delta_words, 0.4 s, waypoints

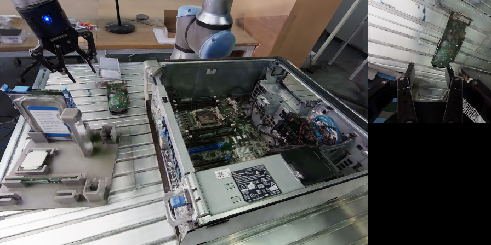R -244 292 432, 22 97 8, 77 -22 60, 52. Camera 418, 9 72 69, 99 -12 0

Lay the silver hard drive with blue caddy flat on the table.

R left 29 up 47 near 58 tipnear 8 ccw 36 tipleft 6
